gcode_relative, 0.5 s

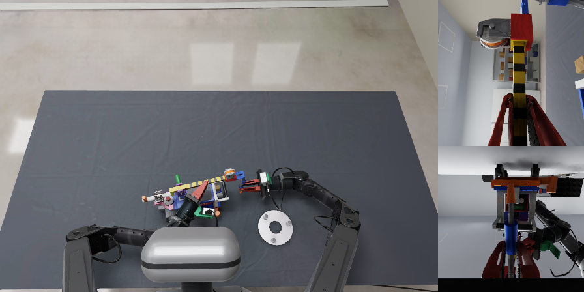R 434 -152 106, -7 100 3, -100 -7 -1, 15. L 409 -7 225, 84 -54 1, 0 -3 -100, 12. Camera 65 -30 1208, 45 -3 -89, -3 -100 2

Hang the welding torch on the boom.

T1 G91 G1 X-1.0 Y5.4 Z0.4 A-0.3 B0.0 C2.3 S0.0
T2 G91 G1 X-0.9 Y-0.4 Z-1.0 A0.2 B0.3 C-1.0 S0.0
